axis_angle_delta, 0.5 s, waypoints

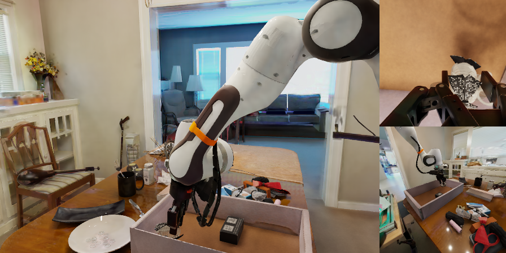R 581 -69 79, 16 2 -99, -19 98 -1, 46. Camera 197 548 539, 47 -86 -19, -88 -48 -1

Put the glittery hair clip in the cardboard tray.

position: -0.4 0.2 -1.9; rotation: 0.55 -0.67 0.49 1.4; gripper: 0.6
